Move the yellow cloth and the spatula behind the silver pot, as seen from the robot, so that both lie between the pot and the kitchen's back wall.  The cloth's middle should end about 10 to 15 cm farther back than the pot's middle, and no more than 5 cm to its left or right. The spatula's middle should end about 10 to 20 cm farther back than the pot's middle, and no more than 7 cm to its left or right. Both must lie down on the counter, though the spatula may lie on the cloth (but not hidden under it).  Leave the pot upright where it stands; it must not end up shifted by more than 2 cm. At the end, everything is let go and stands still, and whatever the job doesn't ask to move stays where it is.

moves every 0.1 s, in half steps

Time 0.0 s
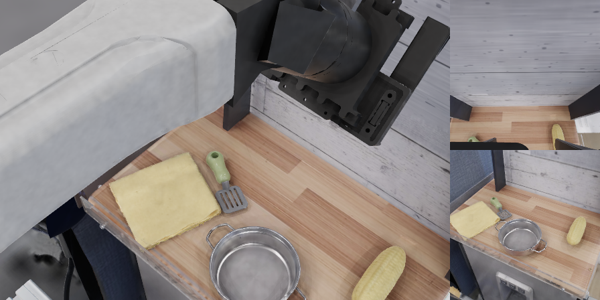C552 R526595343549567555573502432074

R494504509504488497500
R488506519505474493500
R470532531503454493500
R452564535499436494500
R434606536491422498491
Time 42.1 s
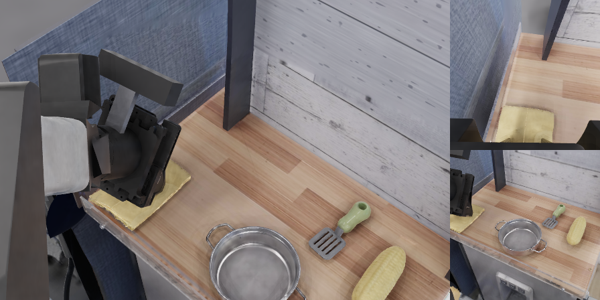C552 R475648359536570561585501447038

R501512485491500498500
R501510485494500499500
R501510485494500499500
R501510485494500499500
R501510487494500499500
R501510487494500499500
R501510487
R501510487
R500510488
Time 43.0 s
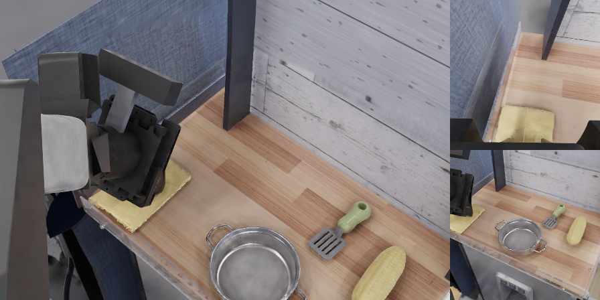C552 R475648359537571560585501447038

R500508488
R500508488
R500508490
R500508492
R506506499498498500500
R509504504498496500500
R527502513500494500500
R543502520500490498500
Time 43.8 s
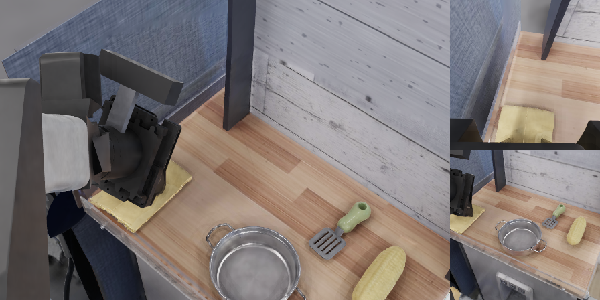C552 R476648359537571560585500448038

R569500526502492498500
R584502529504492497500
R592502528504492497500
R595502523504490497500
R594502517503490495500
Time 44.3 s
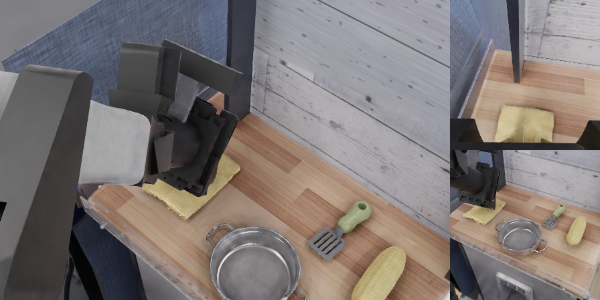C552 R492648363537570560584501446038

R594504511503490495500
R595504503503490495500
R597504494503492495500
R597506484501494494500
R595508476499494494500
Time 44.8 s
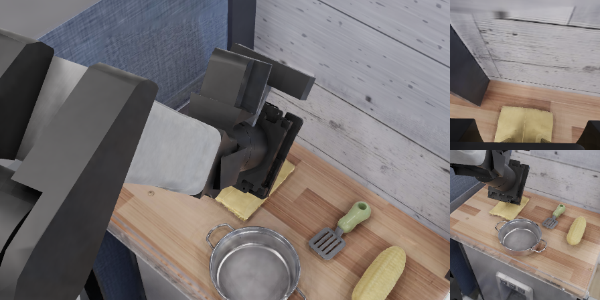C552 R510648363537569563585503447038

R588508471497496495500
R581508467497498495500
R563508468497500495500
R550508473494502493500
R535508480494502493500
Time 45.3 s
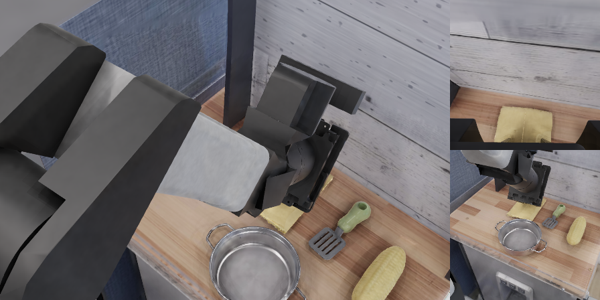C552 R521648359536568564585504447038

R525508484494502493500
R524508487494502493500
R524508487495504495500
R524508487495504495500
R524506487495504495500
R524506487495504495500
R524506487495504495500
R524506487495504495500
R524506487495504495500
R524506487495504495500
R524506487497504495500
R524506487495504495500
R533506481495504495500
R542506477495504495500
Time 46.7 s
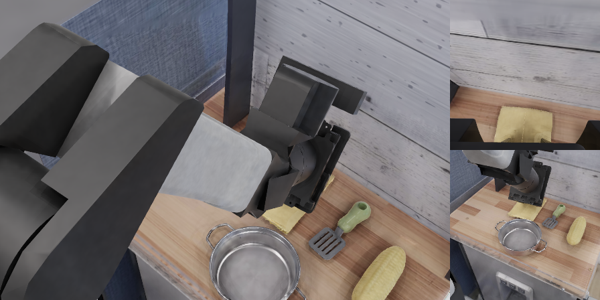C552 R521648359536568564585504448038

R547506472495504495500
R547508472494504493500
R536508476494502493500
R529508482494502493500
R525508484494502493500
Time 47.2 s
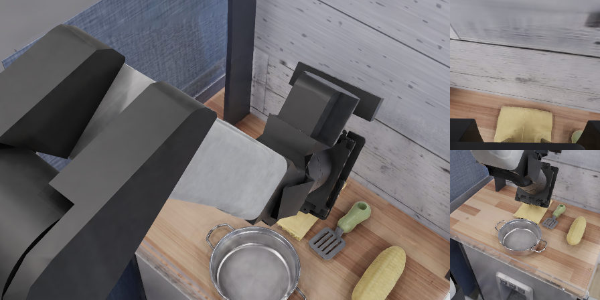C552 R525648357536568564585504448038

R523508485495504495500
R523508485495504495500
R523508485495504495500
R523508485495504495500
R523506485495504495500
R523506485495504495500
R523508485495504495500
R523506485494504493500
R523506485494504493500
R523506485494504493500
R527472513511502485500
R533436538526498478500
R527422533525500481500
R524410526523500481500
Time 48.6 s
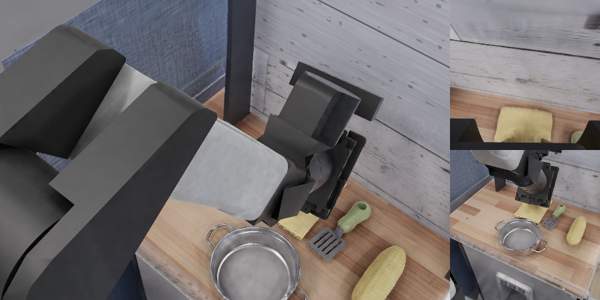C552 R525648357536568564585504448038

R506382501517502484515
R492354479513502485515
R480336465511502485523
R476334456507504484513
R487360468505506487514
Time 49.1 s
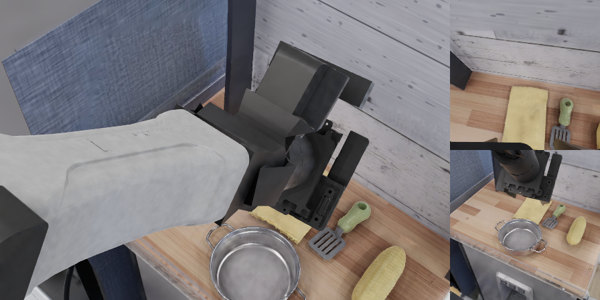C552 R516633345533574559585504447071

R496384482505504485500
R511410504511504483500
R522424518516502480500
R533424532524502477500
R542416542529502473500
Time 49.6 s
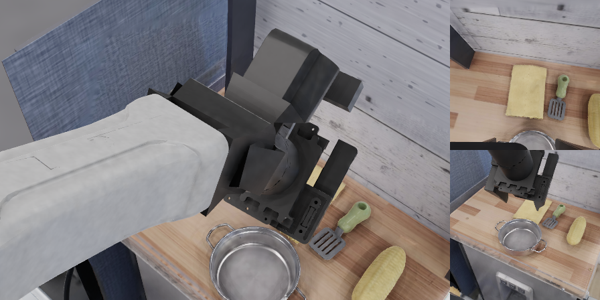C552 R510631338529581551584504446074

R545412550533502471500
R548410551533502471500
R545416550533502471500
R540432545528500476500
R530458537521500483500
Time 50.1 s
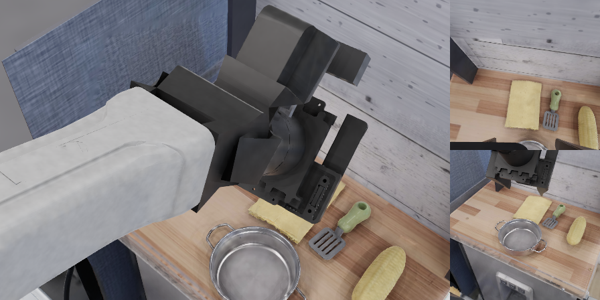C552 R514622341536574557584501446074

R525476530514500489500
R519482523512500491500
R516488519509500492500
R511492512505500495500
R506498507
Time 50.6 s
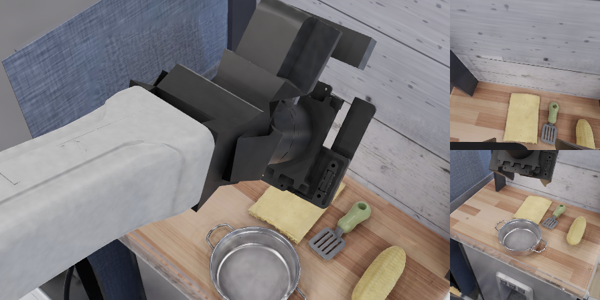C552 R516620344539569561584501446074

hold
R500506500
R498506498
R498506498
R498504498
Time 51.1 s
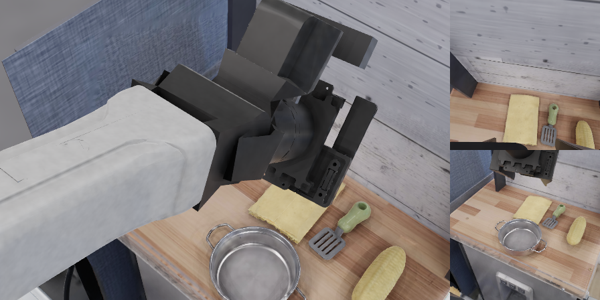C552 R517620344540568561584500445074

R498502498
hold
hold
hold
hold
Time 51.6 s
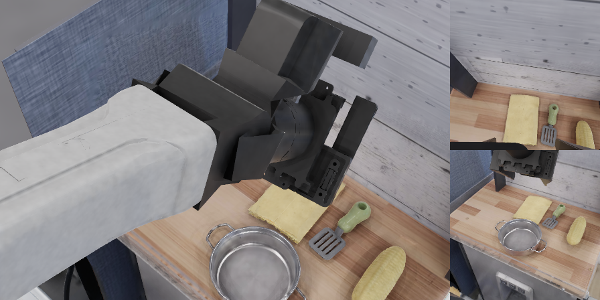C552 R517620344540568561584500445074

hold
R498502498
R497504496
R497504496
R497504496
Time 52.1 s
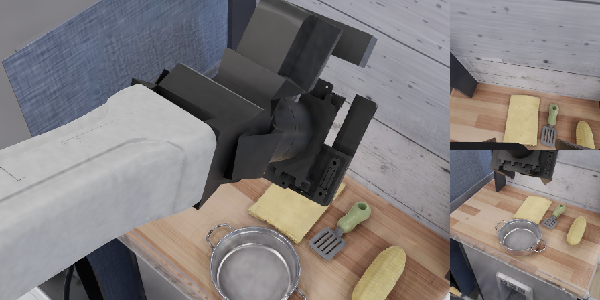C552 R517619345540568561584500446074

R497504496
R497504496
R499504496
R497504496
R497504496
done
